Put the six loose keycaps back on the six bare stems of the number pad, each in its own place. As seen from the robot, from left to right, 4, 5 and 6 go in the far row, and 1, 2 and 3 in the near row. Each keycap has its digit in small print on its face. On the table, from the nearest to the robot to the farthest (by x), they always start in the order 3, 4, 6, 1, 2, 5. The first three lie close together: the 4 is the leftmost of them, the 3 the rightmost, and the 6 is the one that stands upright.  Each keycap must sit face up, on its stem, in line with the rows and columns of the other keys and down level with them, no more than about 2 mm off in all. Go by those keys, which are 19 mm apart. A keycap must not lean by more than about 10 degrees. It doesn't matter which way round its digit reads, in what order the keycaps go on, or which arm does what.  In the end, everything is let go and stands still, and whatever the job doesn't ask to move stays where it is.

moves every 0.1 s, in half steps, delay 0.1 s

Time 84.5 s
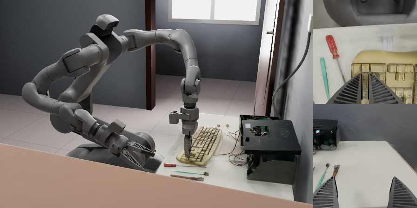C520 R490673553585542469466500406119e359628642 L536697613500600499535500594013e525562680 E500533

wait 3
L502502499
L500504500
L500506500
L502508499
L501508497
L502504499
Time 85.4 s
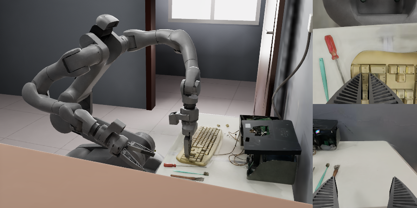C520 R490673553585542469466500406119e359628642 L536698613500600500535500594013e525562680 E500533

L500502500
hold
hold
L500500500500500500514
hold
hold
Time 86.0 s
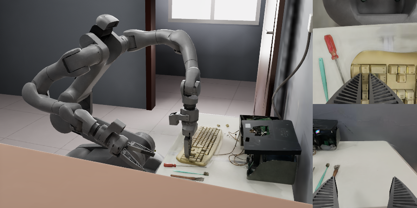C520 R490673553585542469466500406119e359628642 L536698613500600500535500594017e525563680 E500533

L499500498500500500495
L499500496500500500495
L499500498500500500495
hold
hold
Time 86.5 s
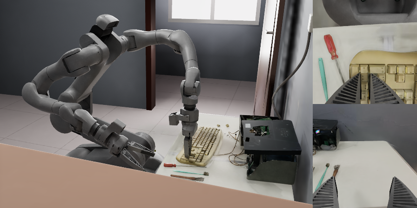C520 R490673553585542469466500406119e359628642 L536698613500600500535500594017e524563680 E500533

hold
L500496500
L500492500
L500494500
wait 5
L500494500500500500505
L500488500500500500505
L503472501
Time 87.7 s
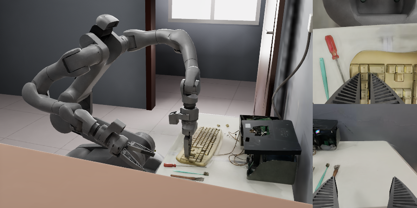C520 R490673553585542469466500406119e359628642 L535697613500600500535500594019e525561681 E500533

L506460504
L527456533500504500500
L544460561500508500500
L568474592500514500500
L580484607500516500500
